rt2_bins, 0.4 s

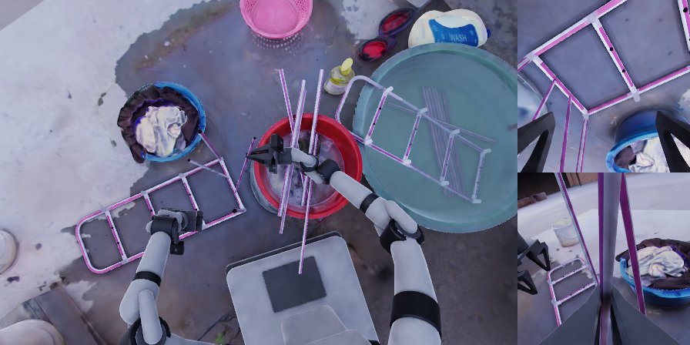R 551 17 387, 33 94 -9, 90 -34 -27, 7. L 429 291 274, 9 -4 -99, 39 92 0, 89. Camera 385 43 1384, 10 -4 -99, -30 -95 0

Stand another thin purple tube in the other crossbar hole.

0 121 139 130 122 121 140 255 128 128 128 128 128 128 2
